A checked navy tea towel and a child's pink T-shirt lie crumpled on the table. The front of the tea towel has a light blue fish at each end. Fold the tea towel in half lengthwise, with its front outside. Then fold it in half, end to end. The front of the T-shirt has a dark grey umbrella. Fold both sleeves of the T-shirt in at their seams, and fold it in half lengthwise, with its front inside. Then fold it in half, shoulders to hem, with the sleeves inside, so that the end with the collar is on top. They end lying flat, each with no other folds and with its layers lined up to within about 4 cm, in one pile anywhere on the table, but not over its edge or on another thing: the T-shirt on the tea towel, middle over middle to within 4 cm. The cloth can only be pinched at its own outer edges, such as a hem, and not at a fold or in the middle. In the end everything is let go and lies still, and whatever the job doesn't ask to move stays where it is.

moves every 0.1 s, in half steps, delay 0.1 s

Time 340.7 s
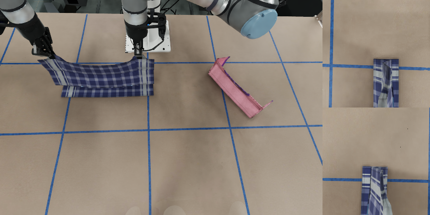C565 R401648372500600500496500600011 L487648376500600500505500400012

R499506502
R499504502
R499504502
hold
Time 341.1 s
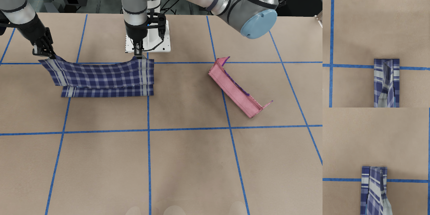C565 R401648372500600500496500600011 L487648376500600500505500400012

hold
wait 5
R502484489 L502486489
R501470479 L501470479
R504434455 L501434456
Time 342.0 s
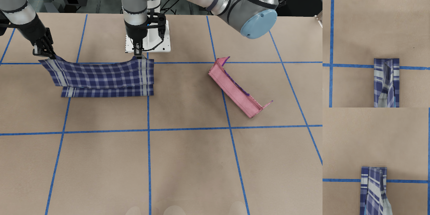C565 R400648372500600500496500600011 L487648376500600500505500400012

R506402436 L498400433
R508372416500502500490 L498372415
R509352403 L499352401
R510344394 L498344391502502501490
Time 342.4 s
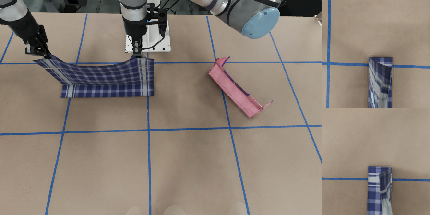C565 R401639365500600500496500600011 L487638369500600500505500400012

R509342389 L498342387
R511356381 L496358379
R513370374 L498374372
R514390368 L495392364
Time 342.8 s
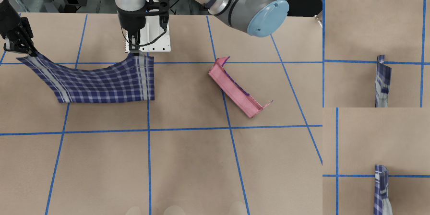C565 R402621352500600500497500600011 L486620356500600500504500400012

R515406362 L496408360
R516416360 L495418357
R516422358 L494422354
R516430360 L495430357
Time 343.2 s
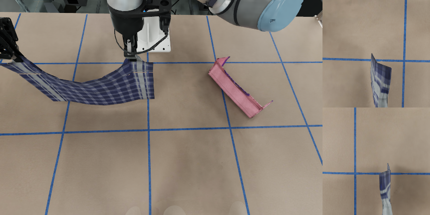C565 R404609336500600500497500600011 L486609339500600500504500400012

R515436362 L497438358
R513452370 L498452368
R511464378 L500466376
R508476386 L502478384
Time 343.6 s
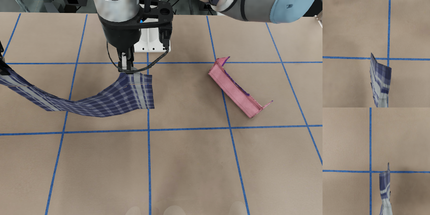C565 R406602320500600500497500600011 L485602323500600500504500400012

R507484392 L503486390
R505490395 L505490395
R504494400 L504494400
R504494416 L504494416
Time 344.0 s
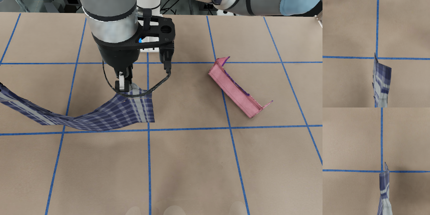C565 R406601306500600501497499600011 L486600310500600500504500400012

R504496432 L502496431
R502494454 L502496454
R501494471 L501496471
R502494485 L500496484
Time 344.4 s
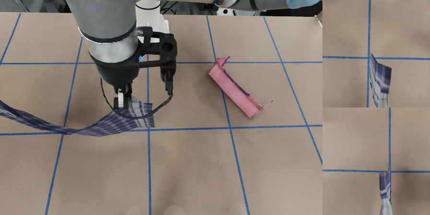C565 R407601298500600501497499600011 L486600301500600500504500400012

R501496491 L499494490
R501496494 L499494495
R502496497 L499494497
R501496498 L499496497
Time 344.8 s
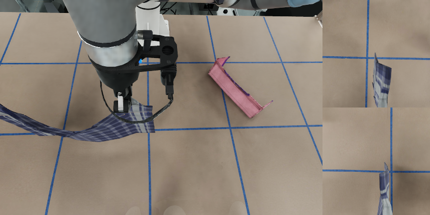C565 R407601297500600500497500600011 L486600300500600500504500400012

R501496498
hold
hold
hold
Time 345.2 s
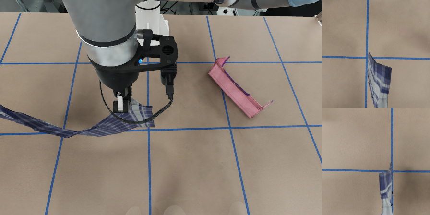C565 R407600296500600500497500600011 L486600299500600500504500400012

hold
hold
hold
hold
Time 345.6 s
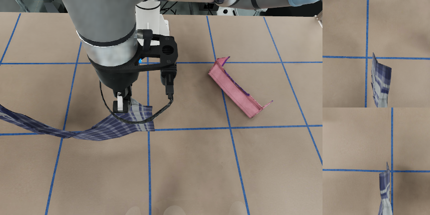C565 R407600296500600500497500600011 L486600299500600500504500400012

hold
hold
hold
hold
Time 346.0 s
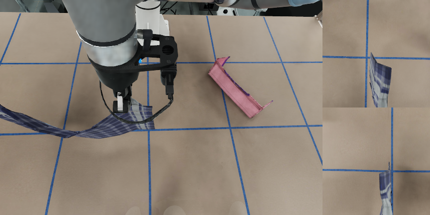C565 R407600296500600500497500600011 L486600299500600500504500400012

hold
hold
hold
hold
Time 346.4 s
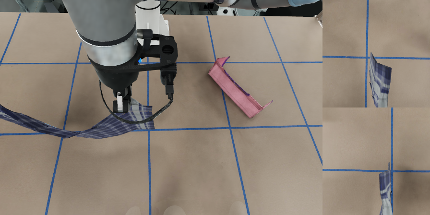C565 R407600296500600500497500600011 L486600299500600500504500400012

hold
hold
hold
hold
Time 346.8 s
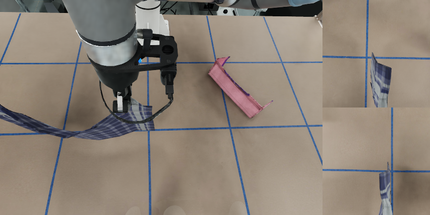C565 R407600296500600500497500600011 L486600299500600500504500400012

hold
hold
hold
hold
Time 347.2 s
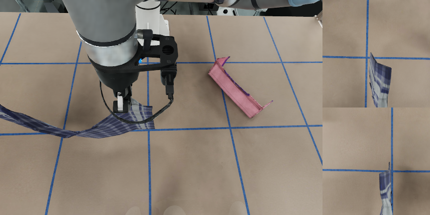C565 R407600296500600500497500600011 L486600299500600500504500400012

hold
hold
hold
hold
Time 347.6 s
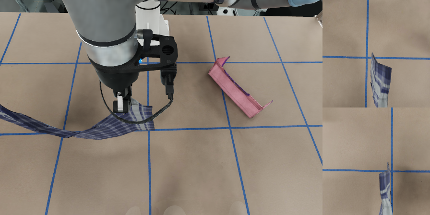C565 R407600296500600500497500600011 L486600299500600500504500400012

hold
hold
hold
hold
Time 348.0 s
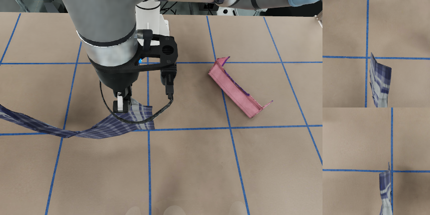C565 R407600296500600500497500600011 L486600299500600500504500400012

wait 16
R499512513 L500512512
R501524526 L499526525
R500560558 L497562559
R498590588 L496592588
R497632633 L494636634499500497490
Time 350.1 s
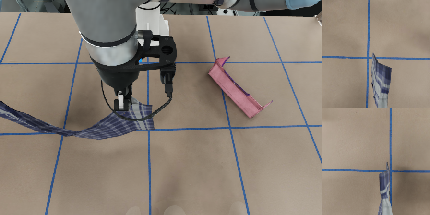C565 R407603299500600500497500600011 L486603302500600500504500400012

R494664669 L493668671
R492698710 L492702710
R491722740 L493726741
R488734757 L492738757
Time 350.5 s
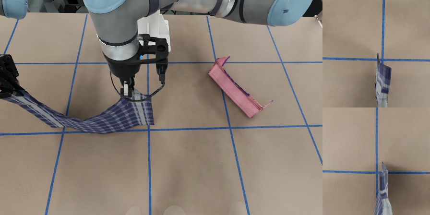C565 R406622318500600500497500600011 L485622321501600500504500400012

R487740765 L493742767
R483714742 L499718742
R479688714 L506692714
R478638657 L511642661
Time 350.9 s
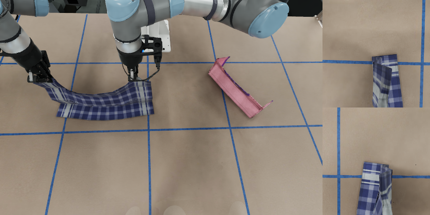C565 R405651348499600500497500600011 L484651351501600500504500400012

R478596610 L513600613
R485558568 L510560569
R489532538 L507532539
R496516519 L505516519
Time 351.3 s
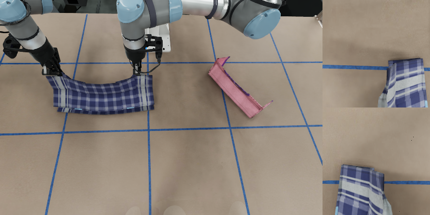C565 R402664363500600500497500600011 L485665367501600500504500400012

R498506508 L501506510
R500502504 L500502504
hold
hold
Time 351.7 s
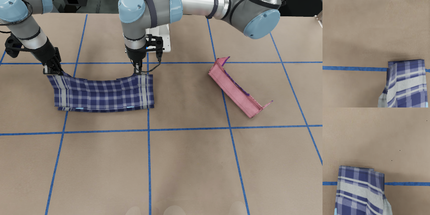C565 R402666365500600500497500600011 L486666368501600500504500400012

hold
hold
hold
hold
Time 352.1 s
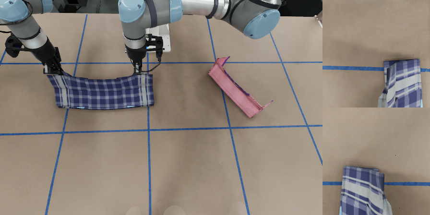C565 R402666365500600500497500600011 L485666368501600500504500400012

hold
hold
hold
hold
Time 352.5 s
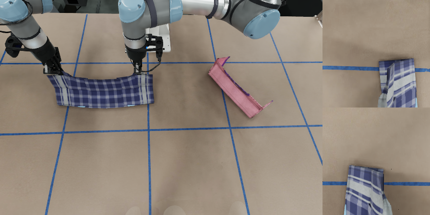C565 R402666365500600500497500600011 L485666368501600500504500400012

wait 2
R500488493497504501490 L500486493497494501490
R501474487493508500490 L498474487495488501490
R506442471487522499490 L496440472487476502490
R510414457480532498490 L494410456482464503490
R512384442475546494490 L491380441476452504490
R512364433471554494490 L490360431471444506490
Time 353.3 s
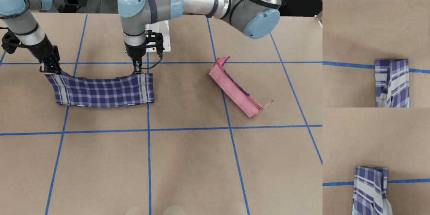C565 R403660362500600496504504600011 L485661366501600496512496401012

R513348424470562491490 L493342423469436509490
R512336418469568489490 L494332417468430511490
R510330410471570487490 L496326409468430514490
R508326405473570483490 L498322403470430515490
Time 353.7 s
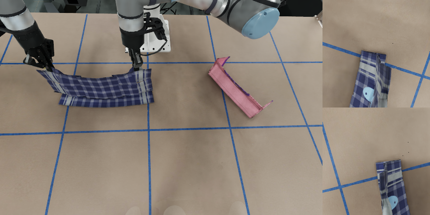C565 R404643353501599484528516595011 L484643357500599484537485408012

R506328396479562485490 L500326395476440513490
R504332388483554485490 L501328386481448512490
R505346379488542488490 L503342378487458511490
R505358372492532490490 L506358370490466508490
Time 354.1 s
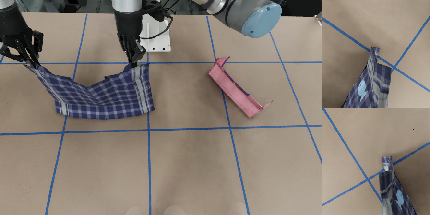C565 R405622341501597474553522582011 L484623345501596473560478423012

R504386365494522494490 L504386365494476506490
R505408360498514496490 L505408360497484505490
R505432360499508497490 L506430359498492503490
R505448360 L506446359
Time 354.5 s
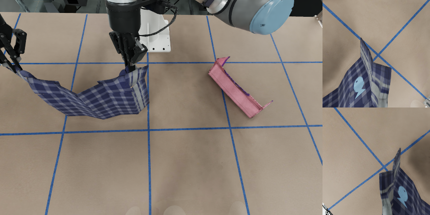C565 R406608325501596471562522575011 L485608329501596471569478431012

R503464367 L506462366
R504474374 L505472372
R505484384 L505482384
R504490393 L504488393
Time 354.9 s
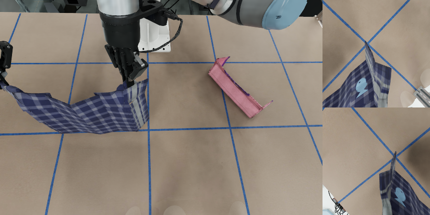C565 R407603309501596471563522574011 L485603313501596471570478432012

R503494413 L504492412
R503496429 L503494429
R501498452 L503496453
R501498471 L501496471
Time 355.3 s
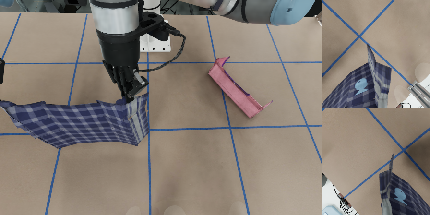C565 R407603299501596471563522574011 L486603302501596470570478432012

R500498484 L500496484
R501498491 L499496490
R500498496 L499496495
hold
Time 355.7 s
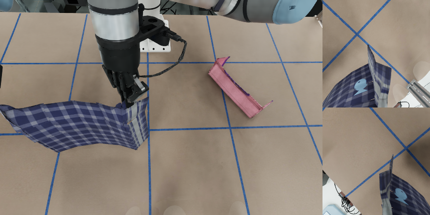C565 R407602296501596471563522574011 L486603299501596470570478432012

hold
hold
hold
hold
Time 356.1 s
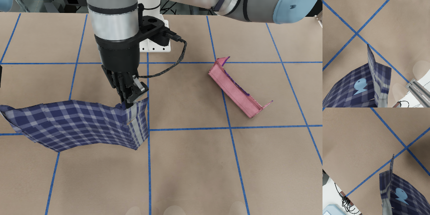C565 R407602296501596471563522574011 L486602299501595470570478432012

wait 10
R499512506 L500514507
R499524513 L501526514
R498552531 L499554532
R498580546498502499490 L497580547
